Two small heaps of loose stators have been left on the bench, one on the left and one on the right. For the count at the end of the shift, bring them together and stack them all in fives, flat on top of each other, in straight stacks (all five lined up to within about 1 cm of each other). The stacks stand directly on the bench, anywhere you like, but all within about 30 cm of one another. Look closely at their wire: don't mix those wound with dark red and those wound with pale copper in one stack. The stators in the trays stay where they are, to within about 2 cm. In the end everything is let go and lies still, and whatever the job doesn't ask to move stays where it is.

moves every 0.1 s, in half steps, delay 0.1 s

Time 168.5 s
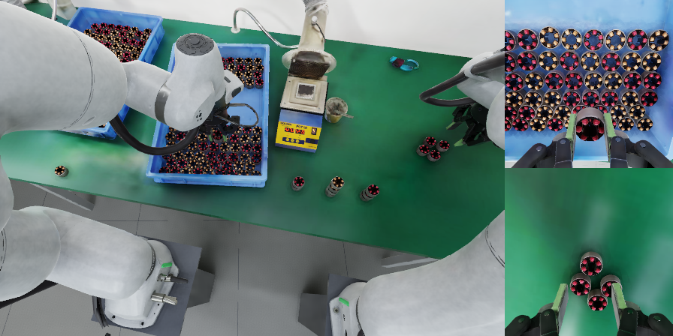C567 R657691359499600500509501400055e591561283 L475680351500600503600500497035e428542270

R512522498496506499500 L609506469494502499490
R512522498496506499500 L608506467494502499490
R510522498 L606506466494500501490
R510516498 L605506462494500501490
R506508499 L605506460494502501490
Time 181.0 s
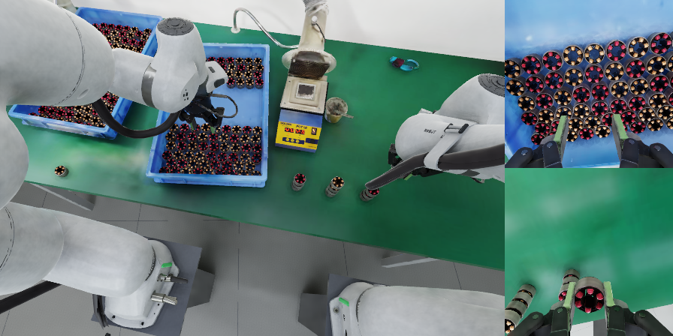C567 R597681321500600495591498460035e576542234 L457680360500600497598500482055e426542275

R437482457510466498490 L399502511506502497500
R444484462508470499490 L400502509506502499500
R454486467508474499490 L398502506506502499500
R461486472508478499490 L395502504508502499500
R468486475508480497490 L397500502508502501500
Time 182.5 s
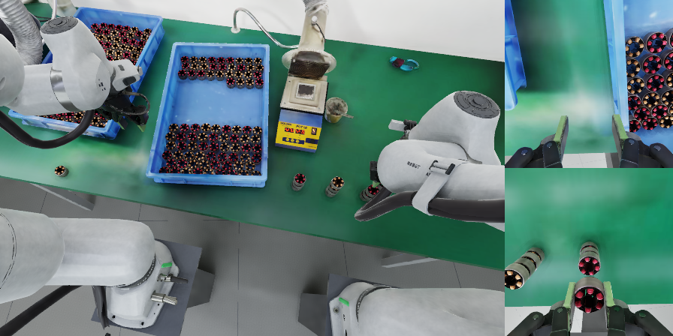C567 R585680314500600497598500479035e575543221 L403680361502600498598498483055e417542271

R495490495506496497490 L401500473505504503500
R495490495506496497490 L401500473505502503500
R497492496 L400500471505502503500
R500494498 L400500469505502503500
L402500470505502503500
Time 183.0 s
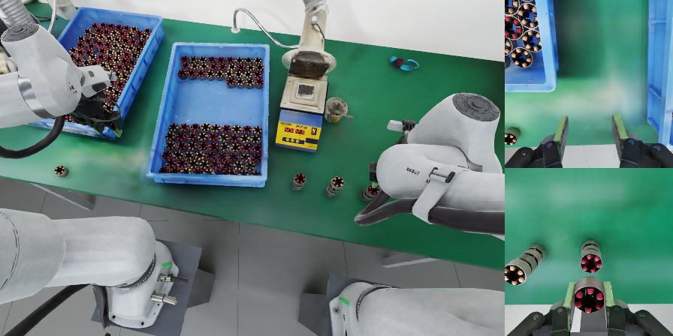C567 R584679313501600499598499482035e575543219 L386680356502600498598498483055e415542270

L400498471505502503500
R504502501 L400498469505502503500
R504502501 L400500469505504503500
R504502501 L400508465503504506500
R504502501 L401518464503504506500
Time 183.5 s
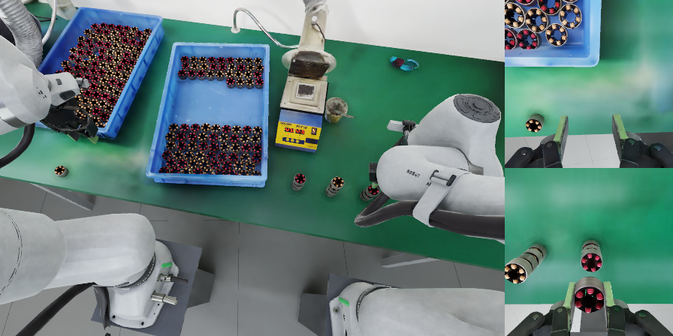C567 R584679313501600499598499482035e575543218 L370679350503600499598497483055e412542269

R504502501 L403524464501502506500
R504502501 L403538464
R505502503 L405546464
R505502503 L412552467
R505502503 L434544478
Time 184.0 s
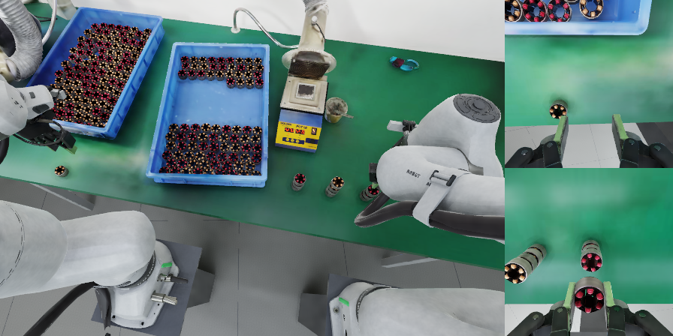C567 R584679313501600499598499482035e575543218 L355683343502600500598498482055e410543272

R505502503 L443540482
R505502503 L449534486
R503502504 L449532486
R503502504 L453528483
R500502502 L457526484
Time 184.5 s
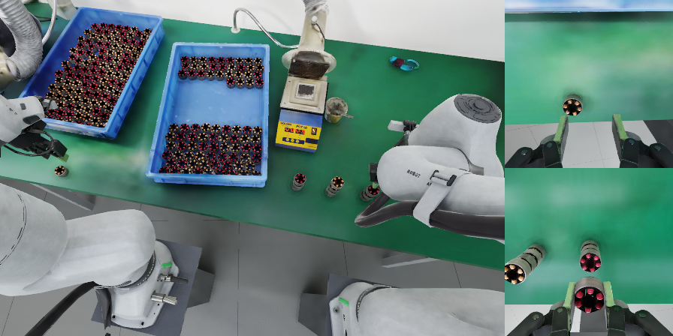C567 R585679313501600499598499481035e575543218 L347688339502600499598498482055e407544279

L464524487
L466522489
L468520489
L468520489
L468518489
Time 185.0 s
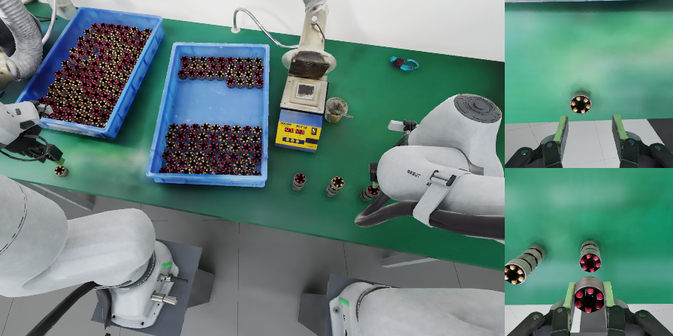C567 R585679313501600499598499481035e575543218 L344690338502600499598498482055e406545282

L474516490
L479514493
L483512495
L483510495
L483510495
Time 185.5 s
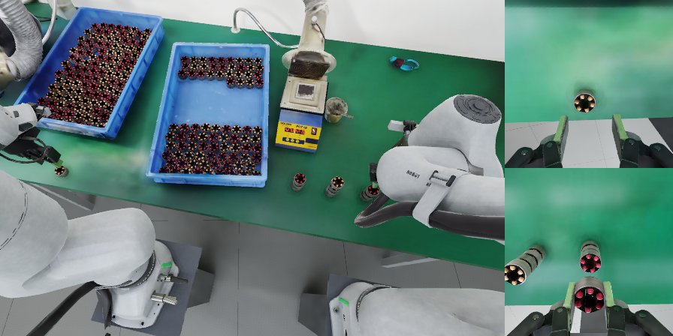C567 R585679313501600499598499481035e575543218 L342691337502600499598498481055e405545283

L483510495
L485510494
L485510494
L485510494
L485510494
L485510494
L487510496
L493508497
L498504500
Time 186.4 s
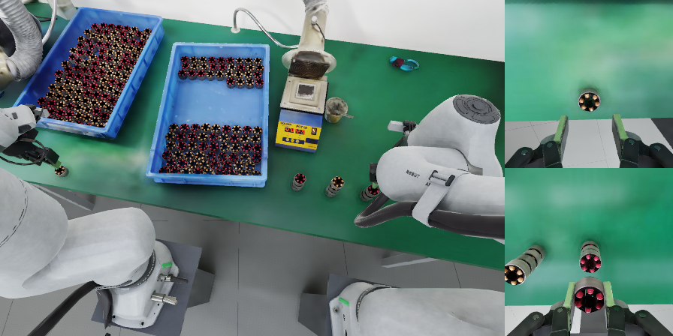C567 R585679313501600499598499481035e575543218 L341692336501600500598499482055e405546284

hold
hold
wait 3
R503518510 L499524504
R504534516 L497546507
R505542517 L495556505
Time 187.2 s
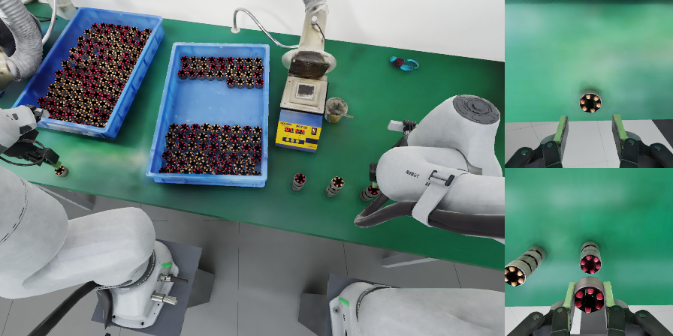C567 R585680314501600500598499481035e575543220 L341694337501600501598500482055e404547286

R504548512 L494560501
R503546508 L494554501
R501538506 L494544501
R501532504 L494536503
R499522504 L494524503
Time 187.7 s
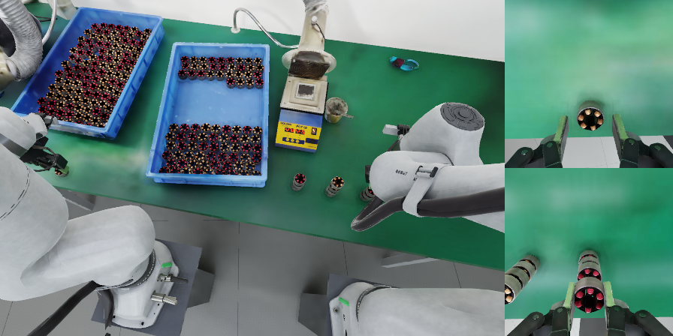C567 R585688315502600500598498481035e575542230 L341703337501600500598499482055e402550295

R499518504 L494520503
R499516504 L494518503
R498516502 L496518503
R496512501 L498514500
R496508499 L500508498
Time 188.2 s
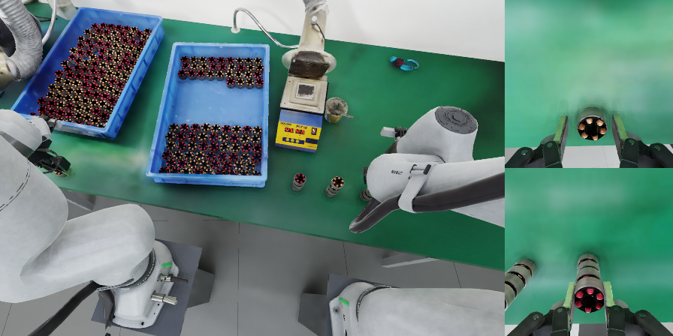C567 R586690315502600499598497481035e575542234 L340707337501600500598499482055e400552298

R495506497 L502504498
R495504495 L502498498
R495504495
R495504495
R495504495
R495504495
R495502495
R495502497 L504498497
R493502497 L504498497
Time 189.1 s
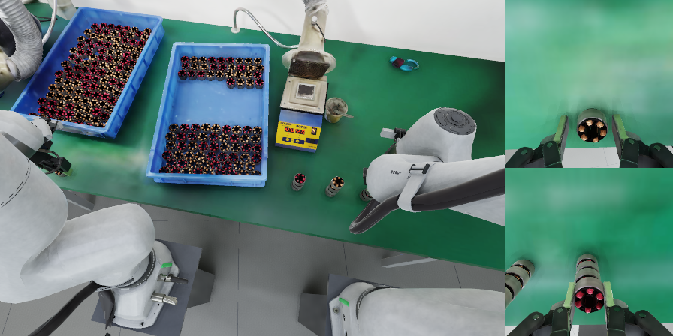C567 R586691315502600499598498481035e575542235 L340707337500600500598500482055e400552299

R493502497 L504498497
R491502497 L504498497
R493502497 L504498497
R493500497 L504498499
R494500499 L504498499
R494500499 L504498499
R494500499
R494500499
R494500499 L502496500
R494500499 L502496502
R494500499 L502496502
R496500499 L502496502
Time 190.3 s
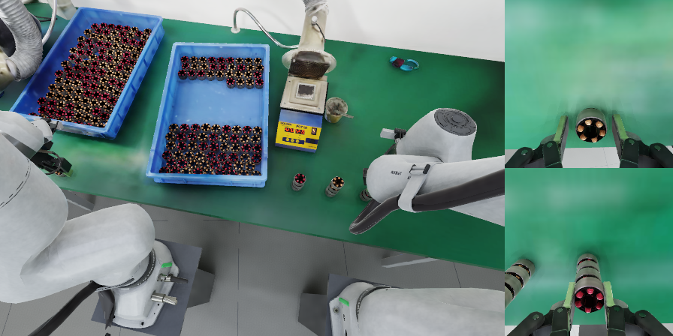C567 R585691315502600499598498481035e575542235 L340707337500600500598500482055e400552299

L502496502
L502496500
hold
hold
hold
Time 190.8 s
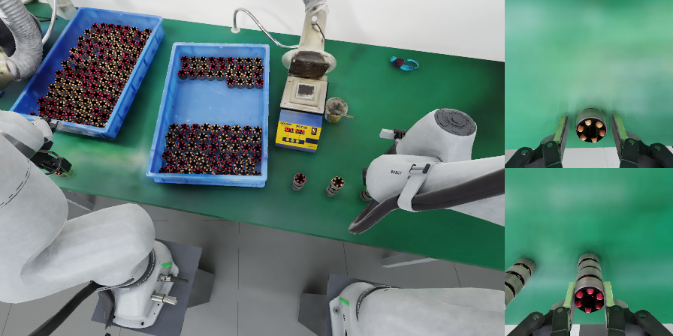C567 R585691315501600499598499481035e576542235 L340707337500600500598500482055e400552299

R500500498500500502528 L502498500500500500460
R500500500500500500528 L502498500500500500460
R500500500500500500528 L500498500500500500460
R500498500500500500519 L500498500500500500460
R500498500500500500510 L500500500500500500466
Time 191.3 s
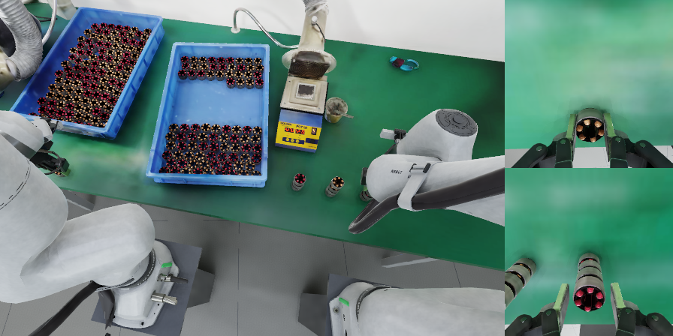C567 R585691314501600499598499481061e576542235 L341707337500600500598500482034e400552298

R500498500 L500500500500500500466
R500498500 L500500500500500500466
R500498500
R500498500
R500498500
R500498500
R500498500
R500498500
R500474500 L500474500
R500448500 L500450500
R513422508 L517420507
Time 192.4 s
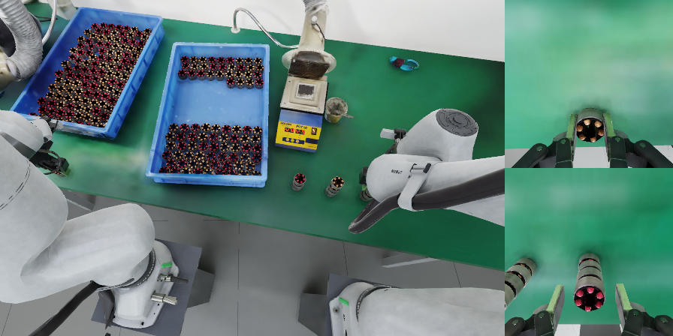C567 R585690315501600499598499481062e576542232 L340705337499600500598501481034e401551296

R529402520 L538400512
R552422537500502498493 L566404522
R574448545500502498493 L583414528499496494490
R586478548497504496495 L587430525499496494490
R593500551493504497500 L587440523497496496490
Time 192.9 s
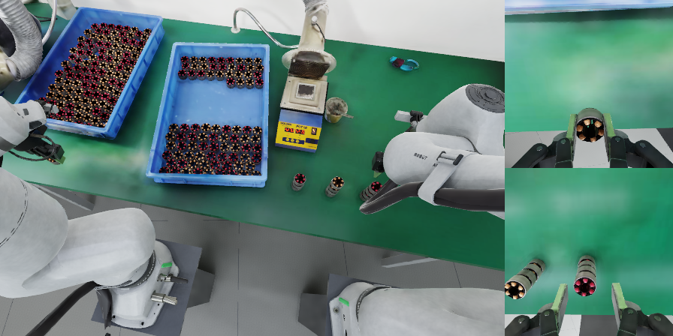C567 R591677321499600503598501480055e577542226 L348690343499600501598501480034e407545282

R595516554491504497500 L584444522497496496490
R594524556490504498500 L585448523495496497490
R594530560490504498500 L589456525495496497490
R595534564491504495500 L591466527496496499490
R593536565491502495500 L591474525496496499490
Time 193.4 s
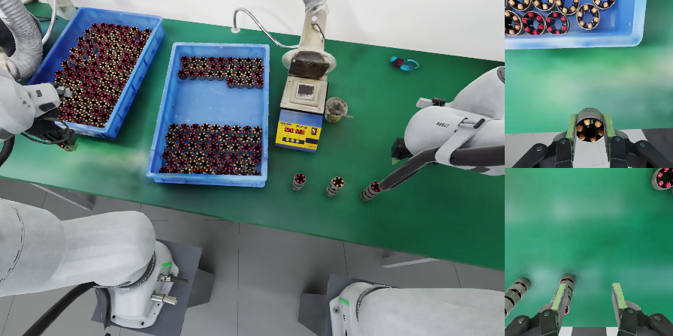C567 R605677330499600502597502478055e578542237 L362681349500600502598500479034e411543271

R593538567493502495500 L595482524496496499490
R593540569493502497500 L594486522494494499490
R593540569493504497500 L592488522494494499490
R595544568493504497500 L594490520494496499490
R595546568493504497500 L594490520494496499490
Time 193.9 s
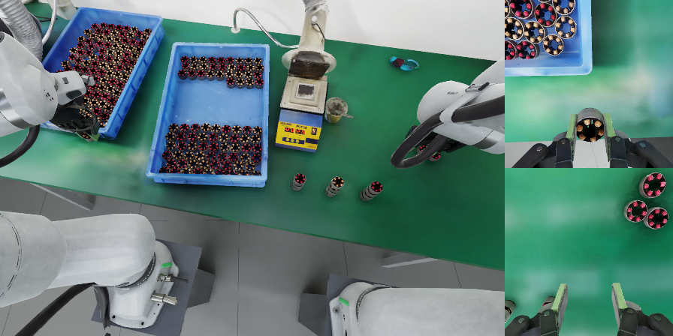C567 R619681341499600502597501476055e580545254 L379679355500600502598500480034e414542267

R591548565493502497500 L594490518494496499490
R589550565493502497500 L596488518496494499490
R589554563493502497500 L597488515496494499490
R584554562492502499500 L597488513496494499490
R576554557492502499500 L601488513495494497490
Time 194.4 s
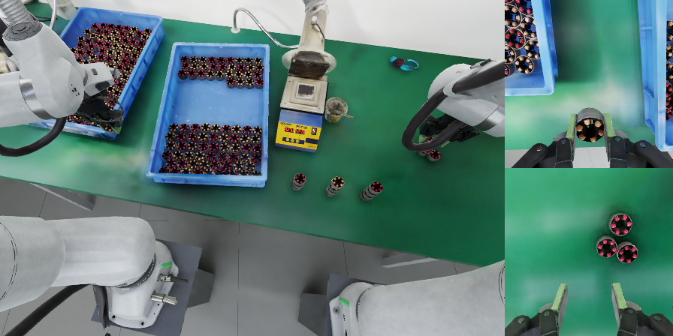C567 R634685352501600502597500474055e582550269 L395677359499600502598501479034e416542266

R565554553492502501500 L605488510495494497490
R554552548492502501500 L603490511493494497490
R543548540492502503500 L604490506493494497490
R535544533494500503500 L604490506493494497490
R531540528494500503500 L602488507495494497490
